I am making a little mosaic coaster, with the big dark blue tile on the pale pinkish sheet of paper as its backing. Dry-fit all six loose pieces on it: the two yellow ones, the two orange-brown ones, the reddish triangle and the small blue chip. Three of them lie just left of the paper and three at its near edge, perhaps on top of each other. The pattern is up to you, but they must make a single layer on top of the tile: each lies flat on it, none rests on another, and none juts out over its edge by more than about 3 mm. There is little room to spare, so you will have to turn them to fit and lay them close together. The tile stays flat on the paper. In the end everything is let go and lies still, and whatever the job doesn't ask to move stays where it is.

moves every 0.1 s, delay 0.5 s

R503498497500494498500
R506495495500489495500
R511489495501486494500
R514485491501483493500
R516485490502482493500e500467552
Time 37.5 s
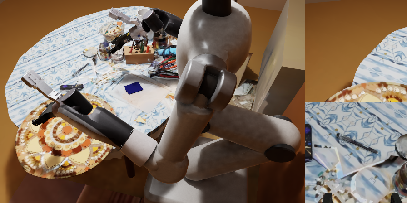C550 R450688494421560509512501599070e576675488 L392686392427560532540501592069e505673337

R515484491503483493500e500457557
R516486492505483493500
R516486492505482493500
R516486490504482493500
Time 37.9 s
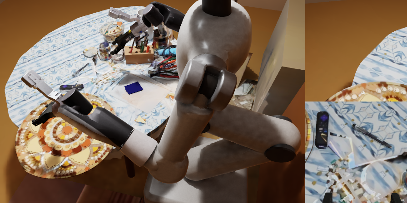C550 R455685490426567494493502600070e577669498 L392686392427560532540501592069e505673337

R516486492505482493500e492443538
R515486492506482494500e491439534
R516486495507483494500
R515485493506483494500
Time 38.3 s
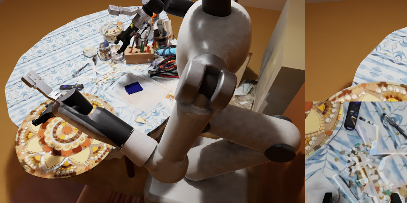C550 R461680484437574477468502595070e576653516 L392686392427560532540501592069e505673337

R513484492506483495500
R512484492507483496500e483476508
R512483491507483496500e483480506
R508485494506485497500
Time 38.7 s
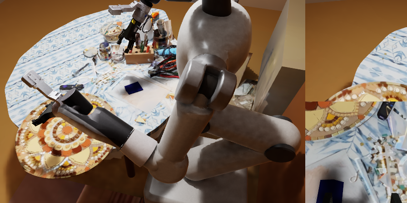C550 R470674478455582466442502581070e571633529 L392686392427560532540501592069e505673337

R504488496505487498500
R500493497503492500500
R498496499
hold
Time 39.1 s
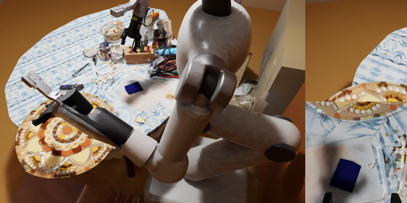C550 R476671474470588463425502566070e566625532 L392686392427560532540501592069e505673337

hold
hold
R500505495501495499476
R501510490502489499476
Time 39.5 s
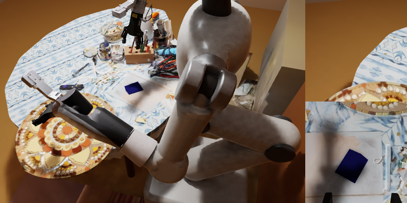C550 R477668473475590464418500557070e562622533 L392686392427560532540501592069e505673337

R501514483503484499483
R501516480504482499500
R501517477503481499500e474496497
R501518478503481499500e474493497
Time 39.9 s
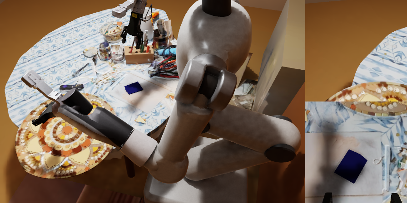C550 R478669472478591464415500553056e559623533 L392686392427560532540501592069e505673337

R500517481505482500500
R500517479505482501500
R502518478504481500500
R502518478504481500500e472494492
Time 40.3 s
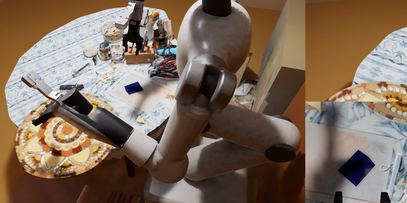C550 R479676464488593464404499529046e551624531 L392686392427560532540501592069e505673337

R501518478504481501500e472490491
R501517480504481501500
R501518480504482501500
R502519479504482501500
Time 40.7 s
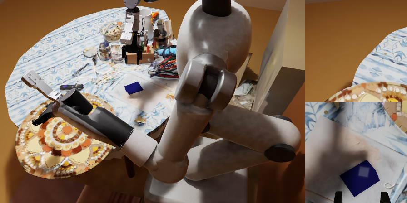C550 R479683457496595468400498506046e542623529 L392686392427560532540501592069e505673337

R502518479504481502500e471490485
R502518479503481502500e471485484
R500517481504481503500
R500518480504481503500
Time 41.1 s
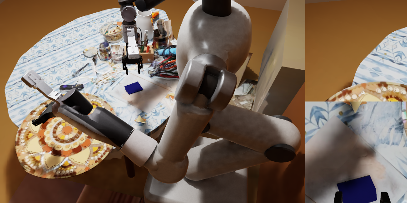C550 R480690449503596473402497480046e531621525 L392686392427560532540501592069e505673337

R501519479503481503500
R502519479503482503500e473490477
R503520479503482503500e473488475
R501518481504481503500
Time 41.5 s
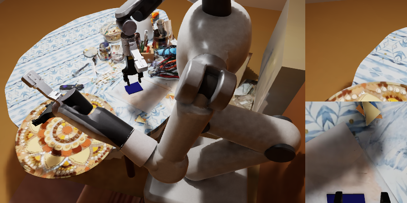C550 R480698441506598479411496454046e520620519 L392686392427560532540501592069e505673337

R501518480503481503500
R501519479502481504500
R503519479502481504500e481496473
R503518481502483503500e482494473
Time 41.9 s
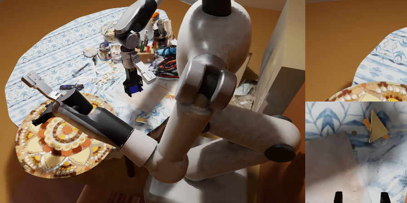C550 R481706433507599484426494433046e511619511 L392686392427560532540501592069e505673337

R500511488502489502500
R500509490501491502500
R500509490500491502500
R501509491500492502500
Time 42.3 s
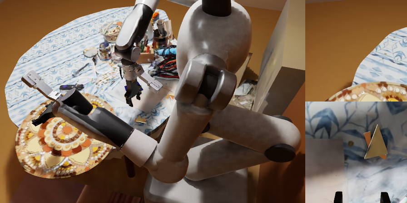C550 R482713425505599489447493415046e503618502 L392686392427560532540501592069e505673337

R501507493501494501500e494497488
R501506493501494501500e494496488
R499503496500496501500
R499504496500495502500
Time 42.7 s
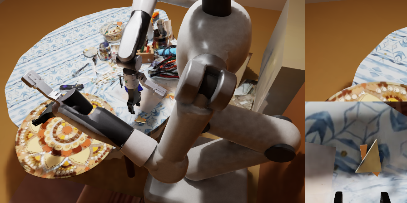C550 R482717420503600491461493408046e499617495 L392686392427560532540501592069e505673337

R499505496500493502500
R501505494501491502500
R500503496501494501500
R500502498
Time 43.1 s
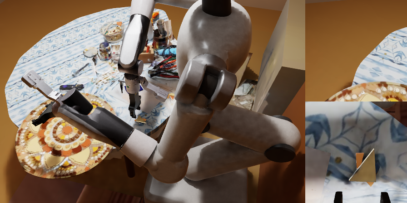C550 R482720417503600492468493405046e497617491 L392686392427560532540501592069e505673337

hold
hold
hold
hold
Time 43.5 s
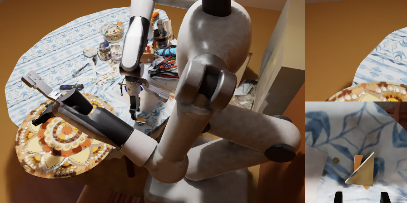C550 R482721416501600492478493403046e496617489 L392686392427560532540501592069e505673337

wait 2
R505503500502500501500
R510506501504501501500
R511505500503500500500
R507506499503500499500
R504508500504500500500
R503509500503500500500
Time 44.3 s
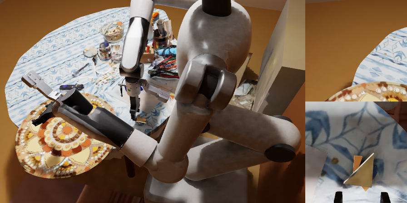C550 R482722416500600495478495403046e496617488 L392686392427560532540501592069e505673337

R502506500
R501505500
R501506500
R501506500
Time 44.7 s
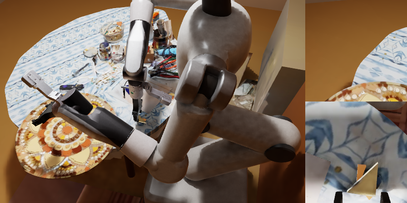C550 R485725416500600499478499403046e495619485 L392686392427560532540501592069e505673337

R501505500
R500504500
R500502500
hold
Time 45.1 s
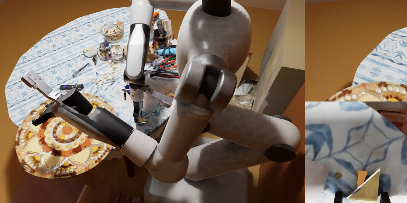C550 R485727416500600500478500402046e495620484 L392686392427560532540501592069e505673337

hold
hold
R501502500
R501502500
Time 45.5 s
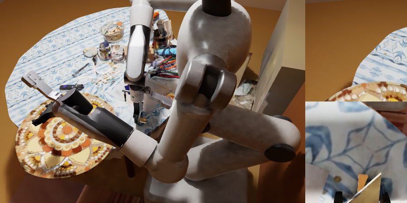C550 R485728416500600500478500403045e495621483 L392686392427560532540501592069e505673337

R501502500
R501502500
R501502500
R501502501
R501502501
R501502501
R501502501
R501502501
R501501501
R501500501
R501500501501501500481
R501500500501501500481
R501500501501500499487
R501500501500500499491
R501500501500500500491
R501500501500500500491
R501496501
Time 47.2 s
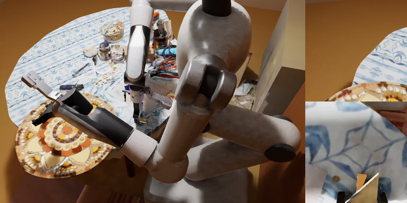C550 R485728416499600500477500403036e494621483 L392686392427560532540501592069e505673337

R501493501
R498487507500501500490
R496482513500503500490
R494483524500503501490
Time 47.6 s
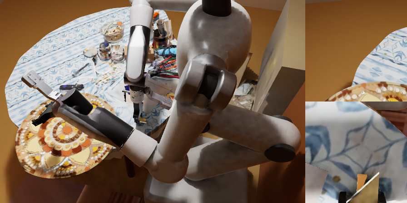C550 R485728416500600501477501403036e495620483 L392686392427560532540501592069e505673337

R493487532499503501490
R492490537500503501490
R494493526
R494495525500502500490
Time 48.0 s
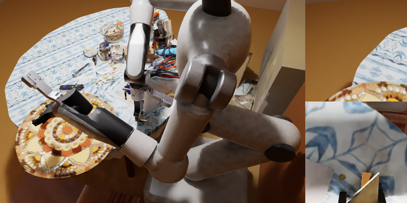C550 R485723420501600501475501403036e496617488 L392686392427560532540501592069e505673337

R494496530499502500490
R492496538500503501490
R495497526
R495498526500502501490
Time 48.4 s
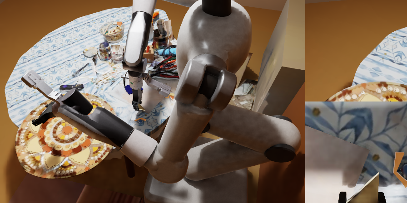C550 R484720432501600501472501404036e500613498 L392686392427560532540501592069e505673337

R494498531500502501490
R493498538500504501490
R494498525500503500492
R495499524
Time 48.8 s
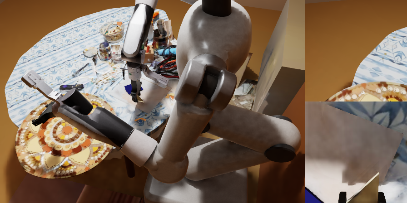C550 R482720444501600501470501405036e506610506 L392686392427560532540501592069e505673337

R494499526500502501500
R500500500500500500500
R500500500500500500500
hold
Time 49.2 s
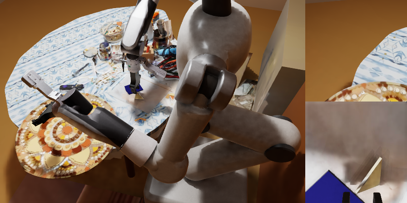C550 R481719454501600501467501406026e510608511 L392686392427560532540501592069e505673337

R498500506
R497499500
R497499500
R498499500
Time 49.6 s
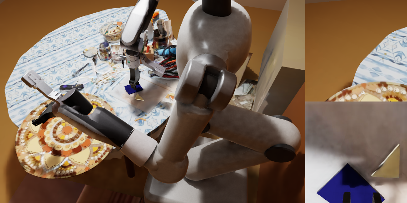C550 R481720458502600501467501406026e513607514 L392686392427560532540501592069e505673337

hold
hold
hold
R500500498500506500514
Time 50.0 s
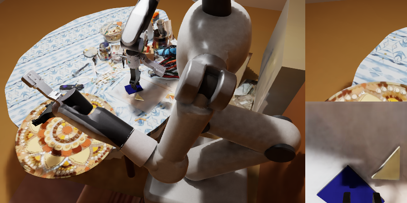C550 R481720459502600501466501406026e513607514 L392686392427560532540501592069e505673337

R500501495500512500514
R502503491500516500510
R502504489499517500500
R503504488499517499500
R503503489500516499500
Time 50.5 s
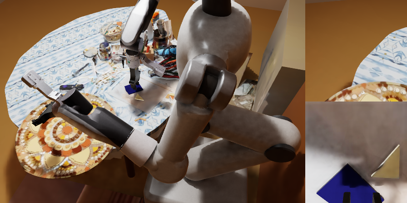C550 R480719459501600501461501408034e513608514 L392686392427560532540501592069e505673337

R502503492500510500500
R502503492500509500500
R503503492499511499500
R503502491499512499500
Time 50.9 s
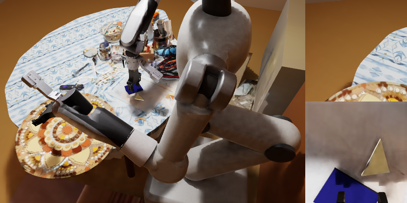C550 R480720456500600500441500419040e512610514 L392686392427560532540501592069e505673337

R502503493500513500500
R502503493500513500500
R503502495499507499500
R503501497
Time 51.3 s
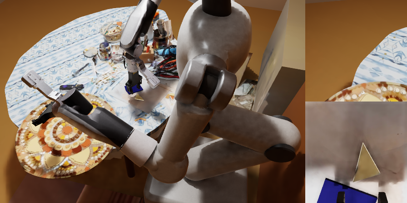C550 R480721453500600500427500431040e511613513 L392686392427560532540501592069e505673337

R502501499
R502501499
R502501499
hold
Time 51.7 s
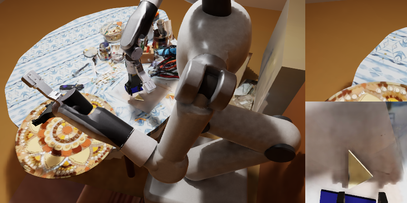C550 R480722451499600500419499442040e511615512 L392686392427560532540501592069e505673337

hold
hold
hold
hold
R503503496
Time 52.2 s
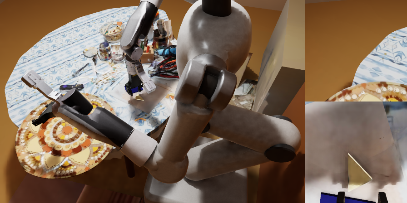C550 R480722451500600499419500442040e511616512 L392686392427560532540501592069e505673337

R506506492
R506506493
R504507496501499499500
R502508498
R502509498
R501506499
R501506500
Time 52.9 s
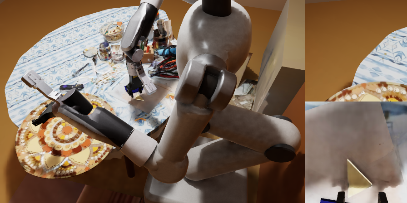C550 R481723449500600499418500443040e510617511 L392686392427560532540501592069e505673337

R500507501
R501506500
R501504500
R500504500
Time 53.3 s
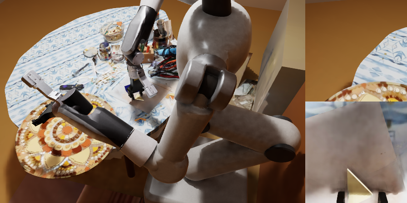C550 R482726448501600500418501442040e509619510 L392686392427560532540501592069e505673337

R500503500
hold
hold
hold
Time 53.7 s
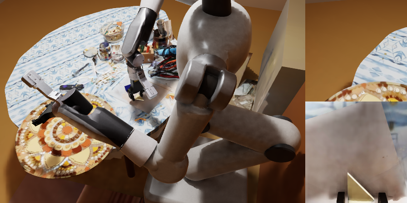C550 R482728448501600500418501442040e509620509 L392686392427560532540501592069e505673337

R501501500500500500481
R501500500500500500481
R501500501500500500486
R500500501500500500491
R500500501500500500491
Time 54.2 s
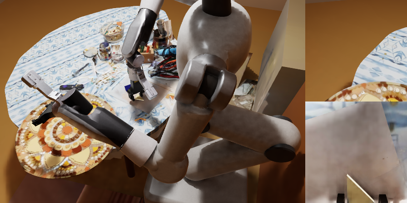C550 R482729448501600500418501442037e509620509 L392686392427560532540501592069e505673337

R500500501500500500491
R500496500
R500493500
R499486503500502500490
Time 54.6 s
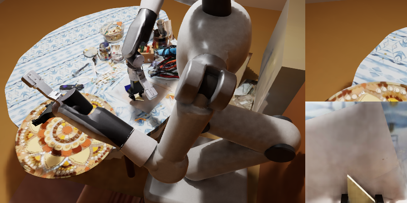C550 R482729448500600500418500442031e509620509 L392686392427560532540501592069e505673337

R498481505500504500490
R495480517500505501490
R494482528500505501490
R494487528500505500490
R495493525500504500490
R496497523500503501490
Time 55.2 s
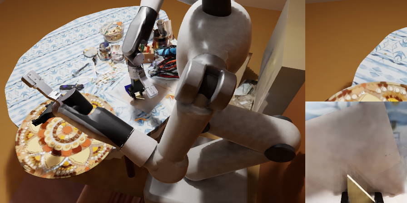C550 R482724450501600501417501445031e512617512 L392686392427560532540501592069e505673337

R496499522500503501490
R496499517500503500490
R496499514
R496499510
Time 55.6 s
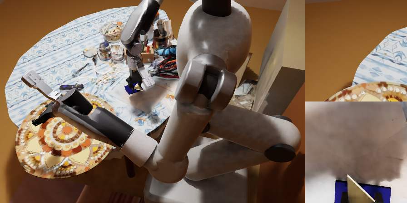C550 R481720459501600501414501449031e516613517 L392686392427560532540501592069e505673337

R497499508500502501490
R497500508
R497500508500502501490
R497500507500502500490
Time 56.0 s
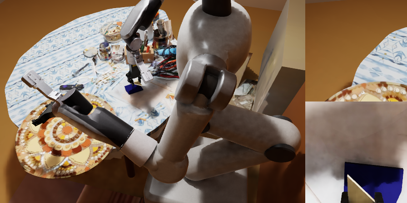C550 R480720466501600501413501451031e520612520 L392686392427560532540501592069e505673337

R497500508500503500490
R498500506
R498500503
R498499501
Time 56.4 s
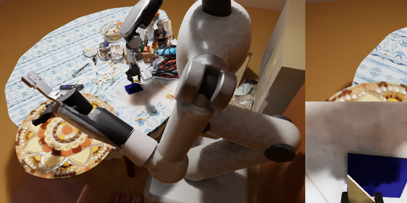C550 R480720469501600501412501453031e522612522 L392686392427560532540501592069e505673337

hold
hold
R501501496
R503504492
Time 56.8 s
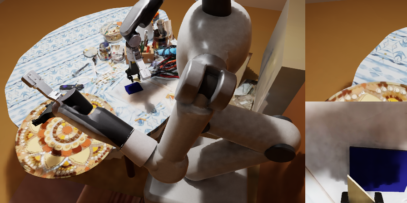C550 R480720472501600501411501455031e523612522 L392686392427560532540501592069e505673337

R504508491
R504510492
R503508495
R502507497
R500508499
R500508499
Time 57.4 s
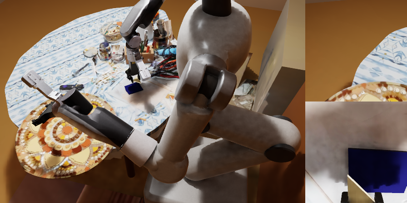C550 R480722470501600501410501456031e522613522 L392686392427560532540501592069e505673337

R500507499
R500507499
R500506499
R500504499
